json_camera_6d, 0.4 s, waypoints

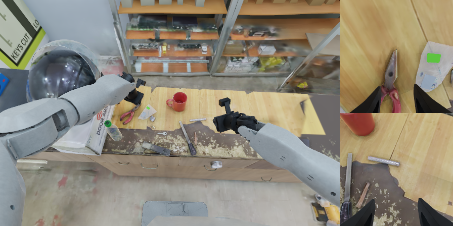R 237 32 804, -20 -8 98, 95 -28 17, 51. L -192 -62 962, 4 38 92, 88 42 -22, 39. Base. Head 0 62. Camera 892, 1 -48 -88
{"right": {"position": [0.237, 0.032, 0.804], "rotation": [-0.256, -0.958, -0.132, 0.946, -0.277, 0.169], "gripper": 0.051}, "left": {"position": [-0.192, -0.062, 0.962], "rotation": [0.472, -0.823, 0.317, 0.881, 0.421, -0.217], "gripper": 0.039}, "base": [0.000, 0.000, 0.000], "head": [0.000, 1.081]}

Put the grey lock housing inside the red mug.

{"right": {"position": [0.237, 0.032, 0.804], "rotation": [-0.257, -0.957, -0.133, 0.946, -0.277, 0.168], "gripper": 0.052}, "left": {"position": [-0.109, 0.014, 0.936], "rotation": [0.539, -0.842, -0.014, 0.805, 0.520, -0.287], "gripper": 0.040}, "base": [0.000, 0.000, -0.001], "head": [0.000, 1.081]}
